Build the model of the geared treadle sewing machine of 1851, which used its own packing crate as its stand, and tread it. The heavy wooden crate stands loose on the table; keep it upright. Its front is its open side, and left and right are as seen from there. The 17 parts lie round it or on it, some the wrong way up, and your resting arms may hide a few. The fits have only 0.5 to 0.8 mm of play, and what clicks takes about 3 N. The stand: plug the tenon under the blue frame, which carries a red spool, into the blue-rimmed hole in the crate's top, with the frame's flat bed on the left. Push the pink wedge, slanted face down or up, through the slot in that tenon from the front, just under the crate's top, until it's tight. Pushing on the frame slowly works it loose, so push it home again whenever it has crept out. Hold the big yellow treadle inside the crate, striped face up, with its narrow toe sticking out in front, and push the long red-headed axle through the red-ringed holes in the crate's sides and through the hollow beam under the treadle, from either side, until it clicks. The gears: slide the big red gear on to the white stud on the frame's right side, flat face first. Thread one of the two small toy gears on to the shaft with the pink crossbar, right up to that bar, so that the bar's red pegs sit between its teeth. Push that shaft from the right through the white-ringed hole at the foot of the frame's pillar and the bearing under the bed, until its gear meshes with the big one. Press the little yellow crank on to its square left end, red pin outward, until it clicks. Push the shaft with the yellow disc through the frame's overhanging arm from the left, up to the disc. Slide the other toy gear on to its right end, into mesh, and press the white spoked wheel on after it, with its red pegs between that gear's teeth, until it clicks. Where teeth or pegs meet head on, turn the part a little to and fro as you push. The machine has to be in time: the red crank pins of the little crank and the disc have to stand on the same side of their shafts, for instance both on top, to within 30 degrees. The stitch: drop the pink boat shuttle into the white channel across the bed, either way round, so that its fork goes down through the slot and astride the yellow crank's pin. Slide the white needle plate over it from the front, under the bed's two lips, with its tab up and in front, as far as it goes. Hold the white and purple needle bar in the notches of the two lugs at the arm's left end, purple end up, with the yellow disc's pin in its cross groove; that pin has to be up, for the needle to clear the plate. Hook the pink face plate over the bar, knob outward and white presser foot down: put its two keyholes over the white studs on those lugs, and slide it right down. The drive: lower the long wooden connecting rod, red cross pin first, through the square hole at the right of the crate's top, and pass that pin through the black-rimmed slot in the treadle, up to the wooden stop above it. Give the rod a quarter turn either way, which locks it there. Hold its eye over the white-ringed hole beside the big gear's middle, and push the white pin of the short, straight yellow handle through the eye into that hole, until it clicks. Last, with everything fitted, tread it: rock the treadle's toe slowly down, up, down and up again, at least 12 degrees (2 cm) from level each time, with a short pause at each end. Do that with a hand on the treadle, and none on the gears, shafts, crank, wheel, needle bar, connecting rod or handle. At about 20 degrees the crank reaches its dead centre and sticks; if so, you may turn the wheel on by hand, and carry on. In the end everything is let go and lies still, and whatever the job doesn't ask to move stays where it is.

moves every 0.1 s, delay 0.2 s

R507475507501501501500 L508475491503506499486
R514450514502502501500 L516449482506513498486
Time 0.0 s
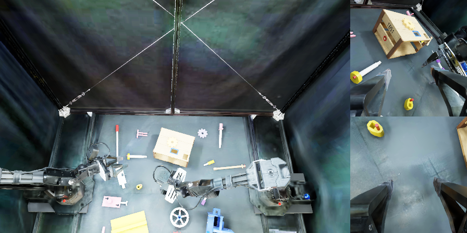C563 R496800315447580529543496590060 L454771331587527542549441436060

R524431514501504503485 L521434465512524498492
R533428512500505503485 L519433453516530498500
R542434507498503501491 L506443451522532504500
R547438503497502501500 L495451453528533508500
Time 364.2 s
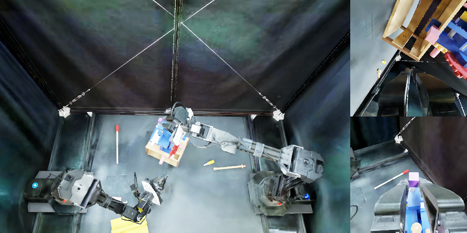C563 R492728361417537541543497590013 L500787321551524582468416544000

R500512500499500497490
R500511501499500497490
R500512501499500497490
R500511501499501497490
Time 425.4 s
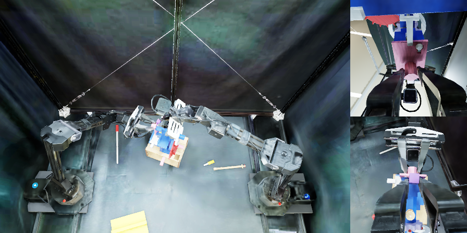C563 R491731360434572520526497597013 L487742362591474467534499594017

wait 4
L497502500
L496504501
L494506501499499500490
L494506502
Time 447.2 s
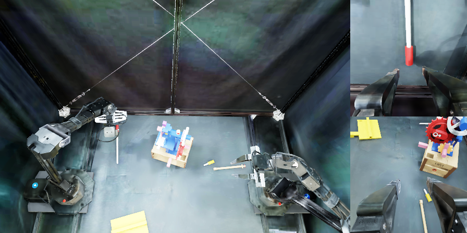C563 R564743316414552503497489599039 L432798388499600501401499489034

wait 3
L497509500500499501500
L494517500
L492521498498498501500
L491520495497497501500
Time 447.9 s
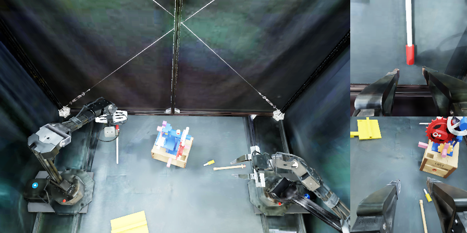C563 R564743316414552503497489599039 L432799389499600502401499490034

L490518494497497501500
L491514494498497501500
L494512496
L498510497499499500500
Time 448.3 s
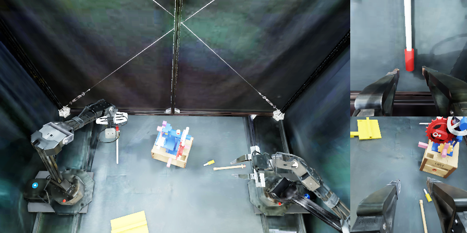C563 R564743316414552503497489599039 L431804389499600502401499489034

L499510498
L500510498500500500500
L500508498
L499506496
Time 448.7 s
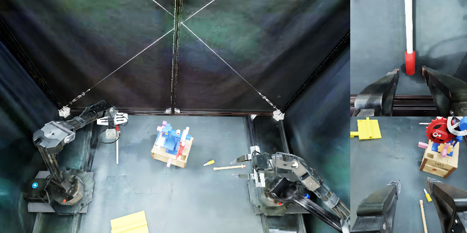C563 R564743316414552503497489599039 L431807390499600502401499489034

L498504494
L498503494
L497504494
L497504494
L498502495
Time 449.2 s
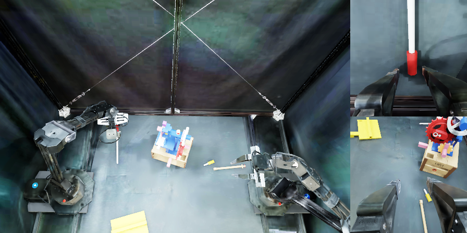C563 R564743316414552503497489599039 L432808390499600503401500489034

L499501497
hold
hold
hold
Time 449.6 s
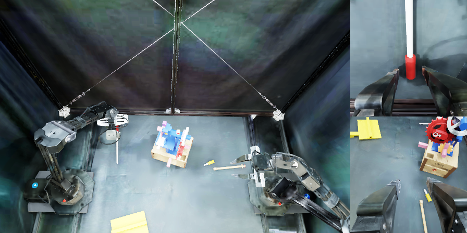C563 R564743316414552503497489599039 L431808389499600502401499489034

hold
L500500500500500500473
L501500501500500500473
L500500501500500500485
L500500501500500500494
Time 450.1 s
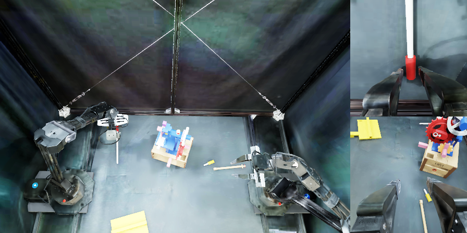C563 R564743316414552503497489599039 L431808389499600502401499489018

L500500501500500500494
L500500501500500500495
hold
hold
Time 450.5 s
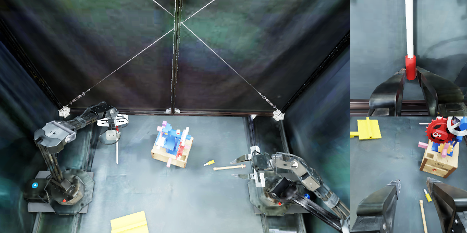C563 R564743316414552503497489599039 L431808389499600502401499489013

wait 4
L509479498500503498490
L518458494499505496490
L526437487499507492490
L529429480499508490490
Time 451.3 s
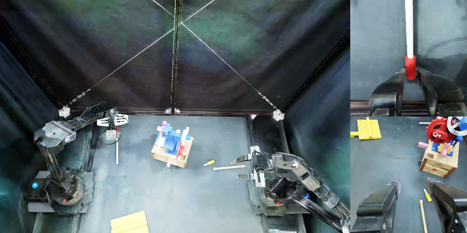C563 R564743316414552503497489599039 L432806388499600500401499490013

L530428474501506488490
L531430472502504486490
L531435466503502485490
L530439462503501484490
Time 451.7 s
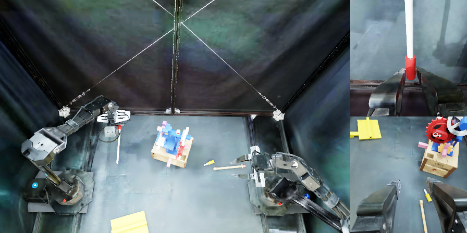C563 R564743316414552503497489599039 L441785381509600498400509497013

L531441460504499482490
L531442459505498480490
L533442458503495480490
L534440456501494480490
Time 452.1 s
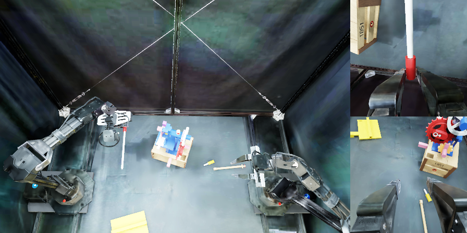C563 R564743316414552503497489599039 L452763369528596503404528498013

L537452453494492489490
L540460453488489496490
L547477454484483509490
L551489456483478519490
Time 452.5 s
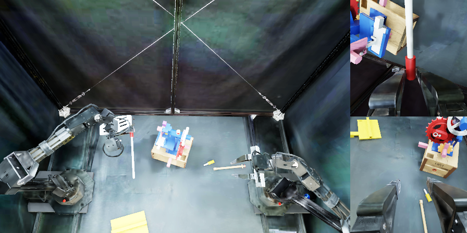C563 R564743316414552503497489599039 L463746354544590504411544487013

L552503462490475526490
L549513467497473529490
L548522468504471527490
L547526465509471524490
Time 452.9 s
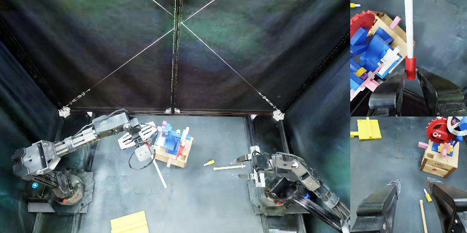C563 R564743316414552503497489599039 L480744339520598497413516453013

L546529460511475517490
L544531456512479511490
L541532453510484505490
L538533452508488501490
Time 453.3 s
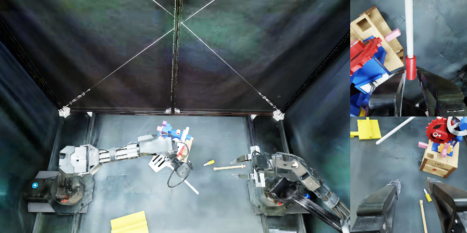C563 R564743316414552503497489599039 L497757326489599508434498425013

L536534451505491497490
L536535449502493494490
L534536448500495493490
L532536448498497492490
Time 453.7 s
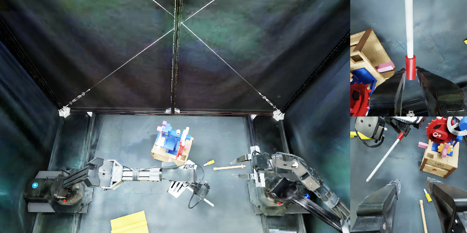C563 R564743316414552503497489599039 L510772310482597514447503415013

L529535446495499491490
L528534446493500490490
L526531448492501490490
L525528450491501489490
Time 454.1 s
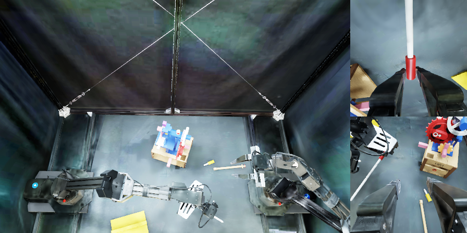C563 R564743316414552503497489599039 L519789292487599511451504413013

L520521464492501491490
L516516477493501493490
L511505490496501495490
L508495496498500495490
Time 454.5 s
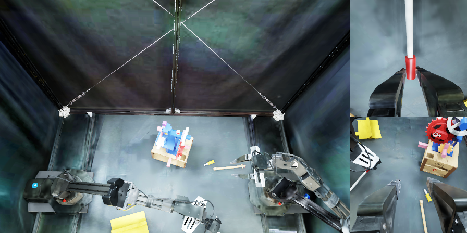C563 R564743316414552503497489599039 L525803278494600503450500414013

L506489498499500496490
L504488498499500497490
L504487498499500497490
L504487498499500497490
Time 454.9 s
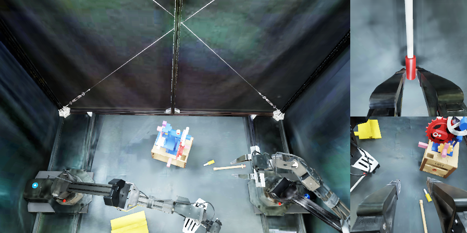C563 R564743316414552503497489599039 L527806276496600501450499414013

L504488499
L504488499
L504488499499500497490
L503490499
L502494500
L501498500
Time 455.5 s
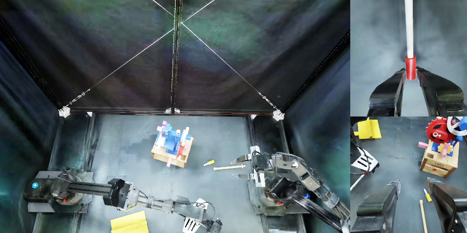C563 R564743316414552503497489599039 L527804276497600500450499414013

hold
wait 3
L498508502501500501490
L496517504502500502490
L495521504502500503490
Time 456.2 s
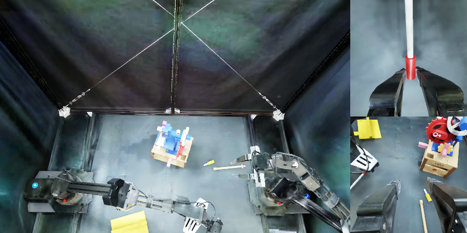C563 R564743316414552503497489599039 L528803276498600500450499414013

L495522503502501503490
L495519502502501503490
L495518502502500503490
L494517501502500504514
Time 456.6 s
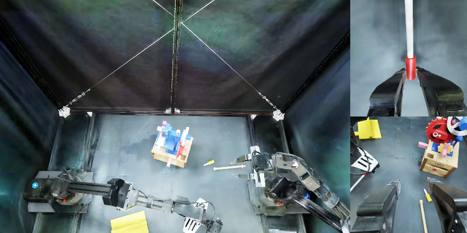C563 R564743316414552503497489599039 L528805276499600501450500414013

L494517500501500504514
L494515500501501504511
L495514500501501503500
L497510499
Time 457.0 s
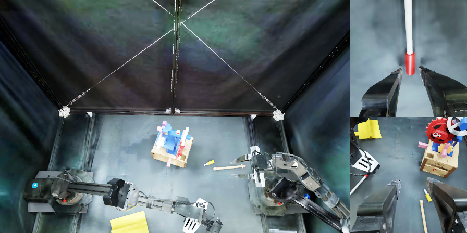C563 R564743316414552503497489599039 L528807277498600502449501414025

L497507499
L498505500
L500489499500500500500
L502474499500500498500
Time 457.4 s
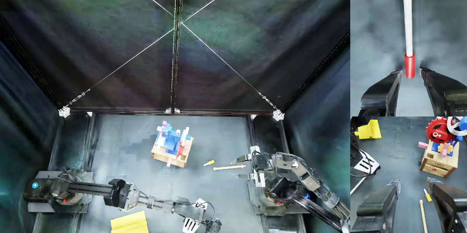C563 R564743316414552503497489599039 L527808277497600502449500414026

L503472497499500498500
L505474496
L505480497
L503488497
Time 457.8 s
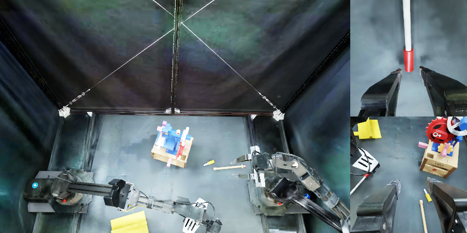C563 R564743316414552503497489599039 L527804277496600503449500414026

L502492497
L502493497
L502493498
L503493498
L502494499
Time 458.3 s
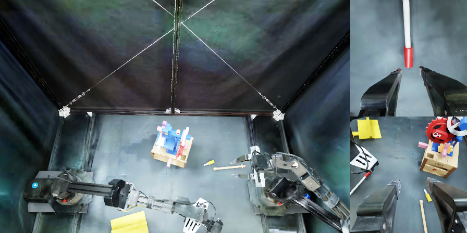C563 R564743316414552503497489599039 L527802276497600502449500414026

L501496499
hold
hold
hold
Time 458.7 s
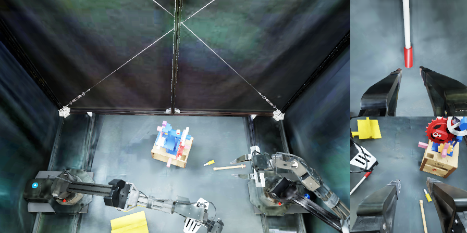C563 R564743316414552503497489599039 L528801276498600502449500414026

L500498501
L500498501
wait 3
R499498499 L499489507488499501500
R498496499500499500500 L499478513476498502500
R498497499 L502456519475494497500
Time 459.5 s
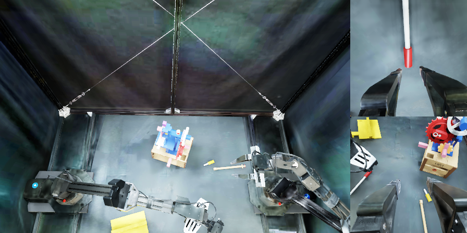C563 R564743316414552503497489599039 L528800275498600500449499414026

R499497500 L504440524480489493500
R499496499 L501432518489488489500
R499496499 L496432511495489488500
R499497500 L491433511500488487500
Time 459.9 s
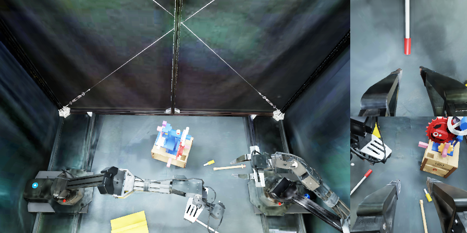C563 R563743316415552503496489599039 L528784281504597475456479413026

R499497500 L488435516502486487500
R480487507496498495481 L482439520503486487500
R460476513492495490481 L477442524502487487500
R441478513491493488489 L470449527502489487500
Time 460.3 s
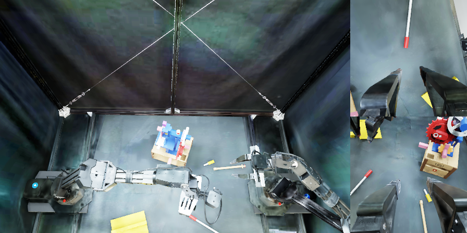C563 R563742317415553502496490599035 L525758284524594476466485407026

R434484513493493488500 L465454530502489487500
R430493506495494489500 L458461532502489488500
R429499502497495490500 L454468532501490488500
R430506494498495491500 L449477531502491488500
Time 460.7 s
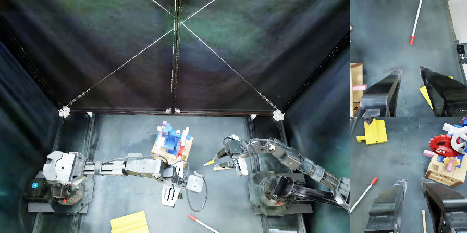C563 R542737321424565489489503599021 L512737292543589483477492403026

R431510490499495492500 L446484531502491488500
R434516484500496493500 L443496528503492489500
R437518480501496494500 L442504527503493490500
R441521475501496495500 L442516524503493490500
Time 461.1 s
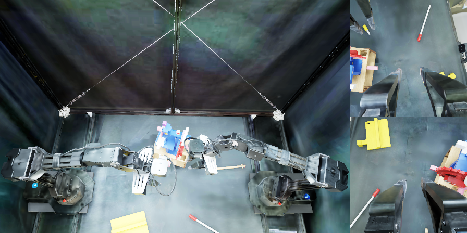C563 R517742318435574482484510598021 L492724301560579489485498401026

R444522472502496496500 L443524524504492490500
R447524468502496497500 L446534520504492491500
R450526465502496498500 L448542519504493492500
R455526463502496498500 L456548516504493493500
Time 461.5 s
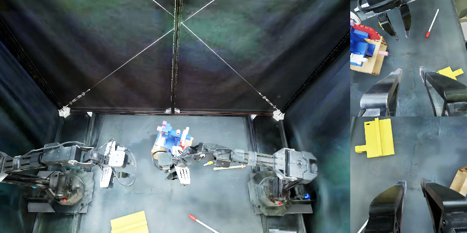C563 R495754309443580479481512597021 L467724308574567498494503400026

R458527461503496498500 L462551515504493494500
R462528459503496499500 L473548511504495496500
R464528457503497500500 L481543510503495498500
R469528455503497501500 L493530507502497501500
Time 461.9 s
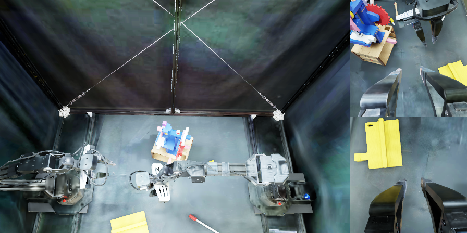C563 R480770295451584478477512597021 L449736312583555506502508400026

R471528454503496501500 L501519505501498504500
R475527455503496502500 L506513504500499505500
R477527457502497502500 L507512503499499506500
R482518470502498503500 L507507500499501505500
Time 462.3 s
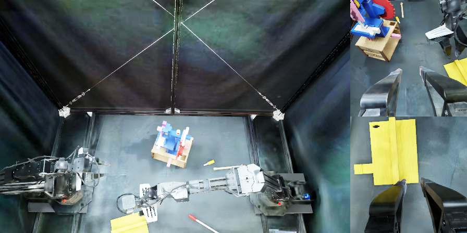C563 R470788279456587479475511596021 L444743314586550511506511401026

R485510481502499503500 L507504497499502505500
R489493493501499504500 L506503498499501504500
R491482500501500504500 L506502500499501503500
R493476502500500505500 L507502500500501503500
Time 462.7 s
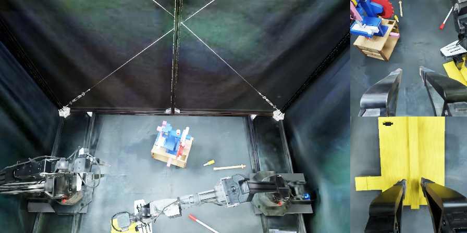C563 R466802267459589479472509596021 L444743313585552510505510401026

R495475503500500505500 L506502502499499503500
R495476503500500505500 L506502502500500503500
R496476502500500504500 L507502501500500503500
R497477502500500504500 L505501502
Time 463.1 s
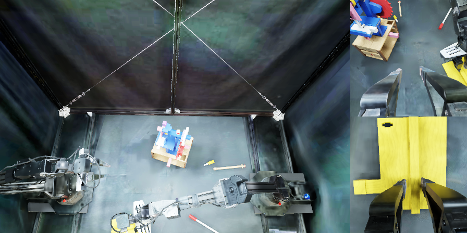C563 R465803267458588479472509596021 L444744313585552509504510401026

R497478502500500504500 L503500501
R498484502
R499493502
R500498502
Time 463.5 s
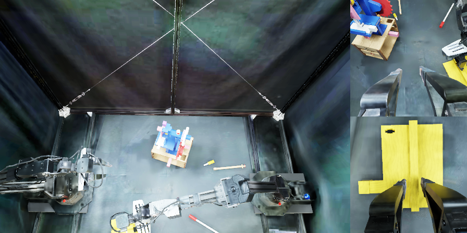C563 R464799267456587479472508596021 L446744313584554509504510401026

hold
hold
hold
hold
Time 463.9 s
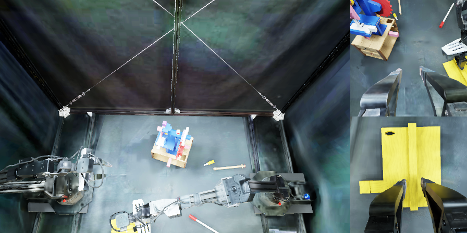C563 R464798267455587479472508596021 L446744313584554509504510401026

hold
R496507498
R493514497
R490518496
R492524496501500499500
R493523496
R494522496
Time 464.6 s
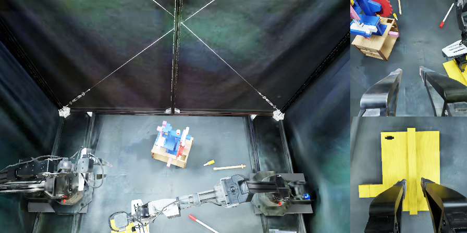C563 R461798267454586479472508596021 L446744313584554509504510401026

R495519495
R496520495
R496520494
R497519494
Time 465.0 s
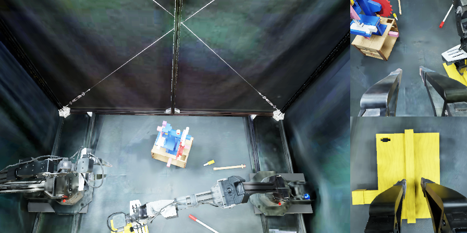C563 R459801267453586480472507596021 L446744313584554509504510401026

R499517494
R501515494
R501513494
R501513494
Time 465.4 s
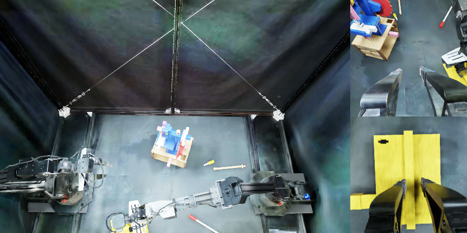C563 R458803267453586480472507596021 L446744313584554509504510401026

R501512494
R502514495
R502512496
R502511496
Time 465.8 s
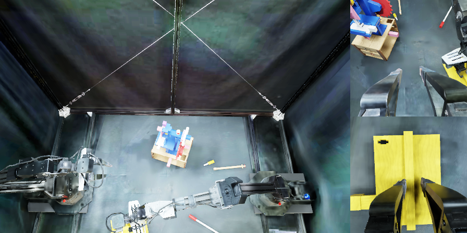C563 R458803267453586480472507596021 L446744313584554509504510401026

R503512496
R504511496
R504511497
R502505499500500499485
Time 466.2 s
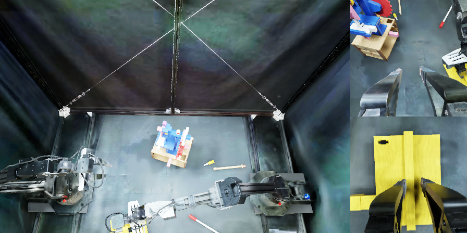C563 R457803267453586480472507596021 L446744313584554509504510401026

R500500499500500500485
R500501502500500500494
R500502505
R500502506
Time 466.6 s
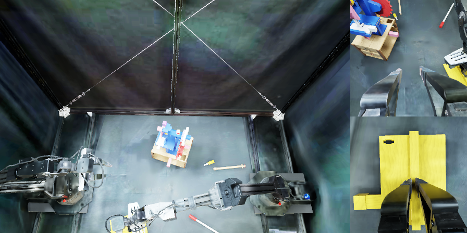C563 R458803265453586479472508596003 L446744313584554509504510401026

R500502505
R500502506
R500502506
R500502505
R500501505
R500501505
R500502505
R500502504
R500502504
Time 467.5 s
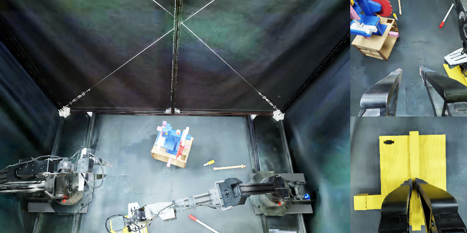C563 R458803265453586479472508596003 L446744313584554509504510401026

R500500496500499500516
R501499488499498501516
R506497493499499500510
R511495498500499499500
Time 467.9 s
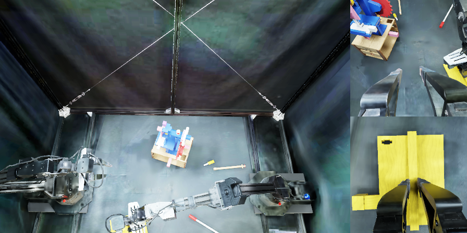C563 R457803266453586479472508596014 L446744313584554509504510401026

R511489502501500499500
R506482501
R507474500
R509464500
